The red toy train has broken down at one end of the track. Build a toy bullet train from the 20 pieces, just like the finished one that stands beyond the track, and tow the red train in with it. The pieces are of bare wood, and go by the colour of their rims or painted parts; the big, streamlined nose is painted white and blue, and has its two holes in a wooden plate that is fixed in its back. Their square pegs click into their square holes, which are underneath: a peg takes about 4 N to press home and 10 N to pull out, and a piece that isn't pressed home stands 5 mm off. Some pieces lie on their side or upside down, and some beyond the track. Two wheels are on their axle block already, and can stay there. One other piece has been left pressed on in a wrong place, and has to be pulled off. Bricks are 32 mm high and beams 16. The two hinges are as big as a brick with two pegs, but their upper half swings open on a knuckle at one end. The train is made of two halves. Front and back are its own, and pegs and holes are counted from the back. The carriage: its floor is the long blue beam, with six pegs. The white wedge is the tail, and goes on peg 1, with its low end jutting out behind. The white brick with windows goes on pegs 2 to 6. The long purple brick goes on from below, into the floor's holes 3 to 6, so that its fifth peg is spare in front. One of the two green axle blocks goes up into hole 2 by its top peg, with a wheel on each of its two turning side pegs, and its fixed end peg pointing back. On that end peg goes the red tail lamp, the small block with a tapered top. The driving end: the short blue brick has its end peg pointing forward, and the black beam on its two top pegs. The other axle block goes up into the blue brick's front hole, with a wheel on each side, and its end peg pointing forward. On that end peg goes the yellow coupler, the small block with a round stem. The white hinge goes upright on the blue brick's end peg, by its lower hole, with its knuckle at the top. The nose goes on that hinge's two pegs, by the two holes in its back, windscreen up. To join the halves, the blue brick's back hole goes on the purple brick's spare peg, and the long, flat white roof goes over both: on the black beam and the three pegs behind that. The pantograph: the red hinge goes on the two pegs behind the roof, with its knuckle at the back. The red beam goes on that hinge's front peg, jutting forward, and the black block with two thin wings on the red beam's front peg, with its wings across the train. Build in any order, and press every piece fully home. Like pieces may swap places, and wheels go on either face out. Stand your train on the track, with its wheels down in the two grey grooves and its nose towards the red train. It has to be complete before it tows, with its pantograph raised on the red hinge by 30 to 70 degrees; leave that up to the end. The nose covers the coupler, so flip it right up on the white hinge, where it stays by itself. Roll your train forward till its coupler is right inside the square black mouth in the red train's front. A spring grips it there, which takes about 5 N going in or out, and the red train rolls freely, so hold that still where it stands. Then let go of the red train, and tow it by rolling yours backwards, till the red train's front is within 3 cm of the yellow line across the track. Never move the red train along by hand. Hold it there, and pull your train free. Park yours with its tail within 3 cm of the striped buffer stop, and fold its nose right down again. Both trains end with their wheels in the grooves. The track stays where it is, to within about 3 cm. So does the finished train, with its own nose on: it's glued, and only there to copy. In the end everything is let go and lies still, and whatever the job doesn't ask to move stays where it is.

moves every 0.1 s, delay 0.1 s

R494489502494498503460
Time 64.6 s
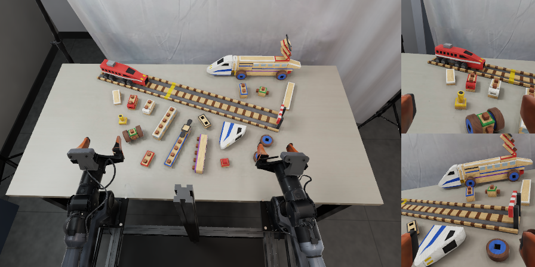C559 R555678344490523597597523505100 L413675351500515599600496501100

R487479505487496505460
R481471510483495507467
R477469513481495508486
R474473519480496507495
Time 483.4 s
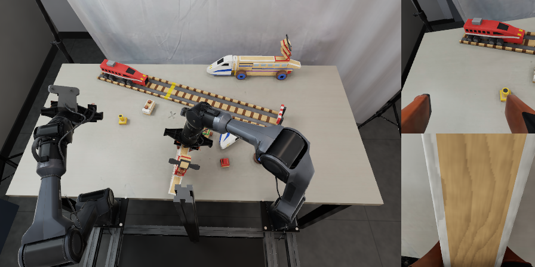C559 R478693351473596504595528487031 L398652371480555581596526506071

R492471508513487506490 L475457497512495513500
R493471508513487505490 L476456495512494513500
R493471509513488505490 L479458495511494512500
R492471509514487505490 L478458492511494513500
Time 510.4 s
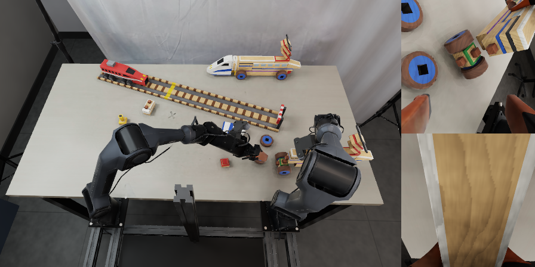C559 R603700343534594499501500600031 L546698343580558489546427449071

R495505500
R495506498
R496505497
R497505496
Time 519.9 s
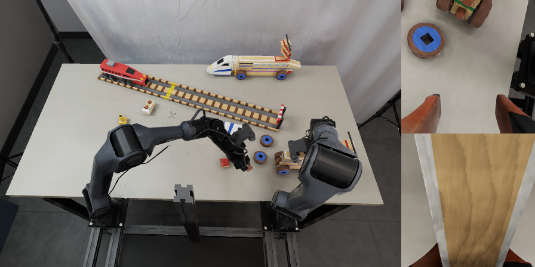C559 R598708343526596499503500600031 L533700337553583483525465409052

L469511512515511516500
L471509514514509516500
L474507514513507514500
L478504512511506512500
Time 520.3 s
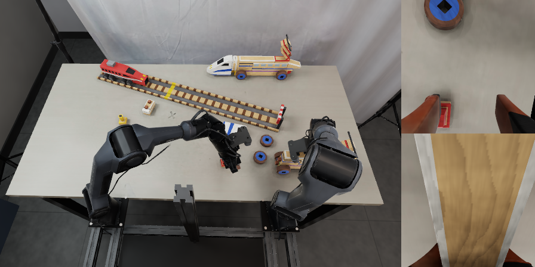C559 R598708343526596499503500600031 L524705341536593491518483403052

L484502508507504508500
L489502506505503506500
L492504506505502504500
L493505506504502504500
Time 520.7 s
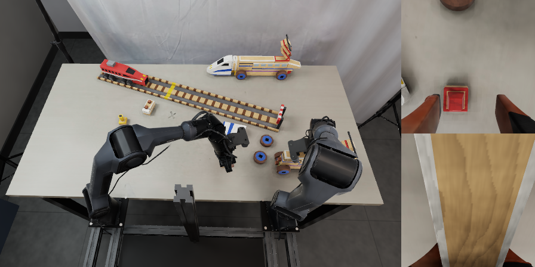C559 R598708343526596499503500600031 L520707344528596497515493401052

L493506505504502504500
L493508505504502504500
L492510504504501505500
L492511504503501505500
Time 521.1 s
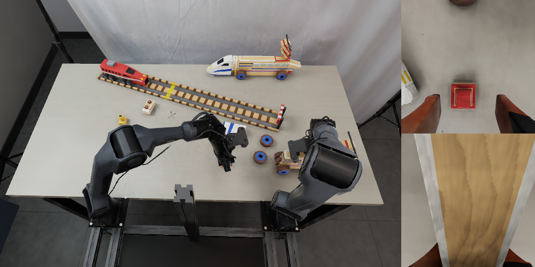C559 R598708343526596499503500600031 L519707345525597500513497401052

L494509503502501504500
L495507502502501503500
L496505501
L496503501
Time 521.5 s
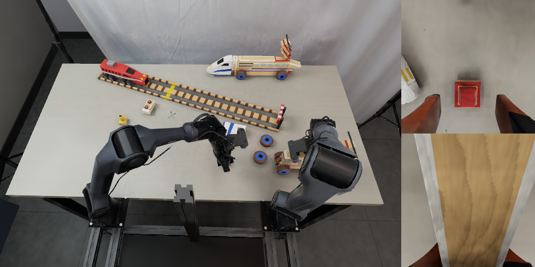C559 R598708343526596499503500600031 L518709346523597502513499401052

L496503500
L497503500
L497503500
L498502500
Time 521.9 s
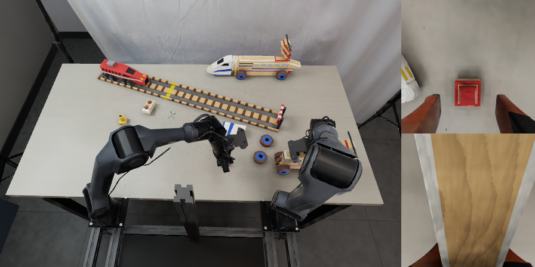C559 R598708343526596499503500600031 L518709346522598502512500401052

hold
hold
hold
hold
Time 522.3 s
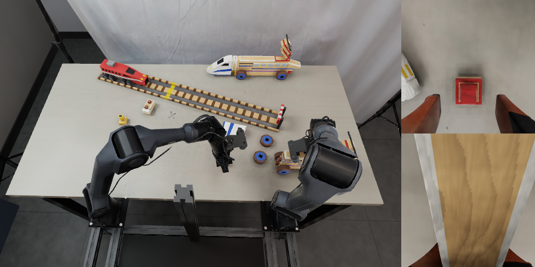C559 R598708343526596499503500600031 L517710346521598503512500401052

L503508501
L505514501
L505518501
L504517500
L504514500
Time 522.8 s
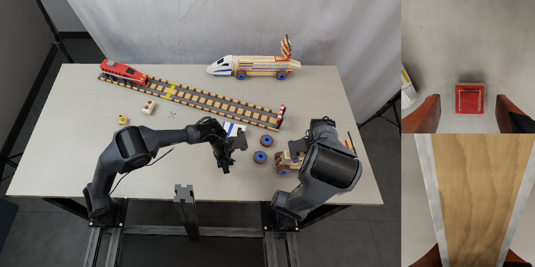C559 R598708343526596499503500600031 L518714347521598503512501401052

L503510500499501499500
L503509500
L503509500
L503509500
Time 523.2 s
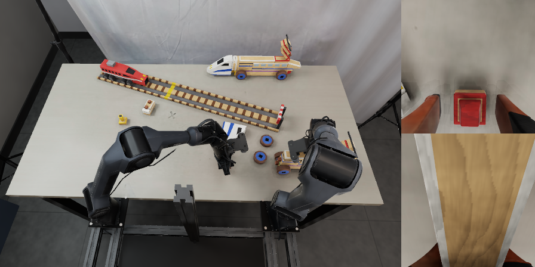C559 R598708343526596499502500600031 L519717347522598503512501401052

L502508500
L501506500
L501504499
L501503499499500500493
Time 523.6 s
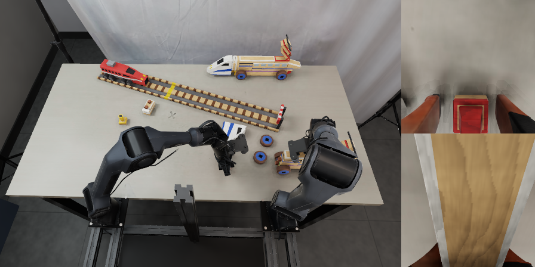C559 R598708343526596499502500600031 L520720347522598503512501401052

L501502499499500500493
L501501499499500500469
L501500499499500500471
L501500499499500500485
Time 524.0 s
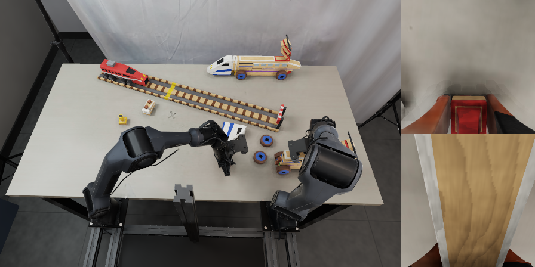C559 R598708343526596499502500600031 L520720347521598503512501401032

L501500499499500500487
L501500499500500500487
L501500499500500500487
L500500499
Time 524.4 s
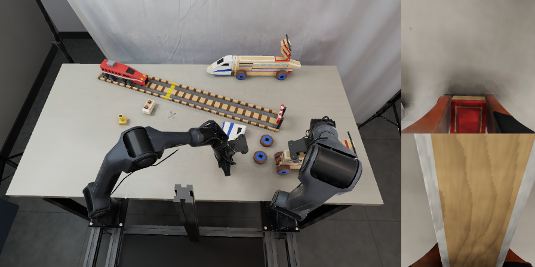C559 R598708343526596499502500600031 L520720347522598503512500401031

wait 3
R499488500501501500490 L499488500
R499477501 L498477500499499500490
R493473507506508502490 L490473503495492499490
R489471513511514503490 L483470508493485498490
R485476518513518504490 L478475510490479498490
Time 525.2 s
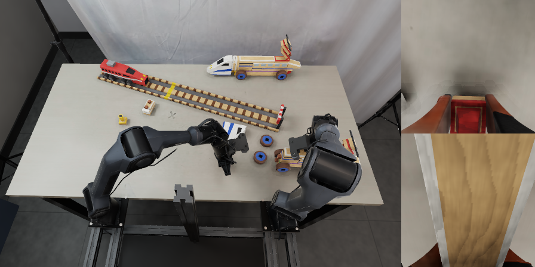C559 R596704344524597500507499600031 L519716346521598501514497401031

R482479519514520505490 L474481512489477498490
R481481520514521506490 L473485510488476498490
R481482519514521507490 L473486508488476498490
R481482520514522508490 L474486507488476498490
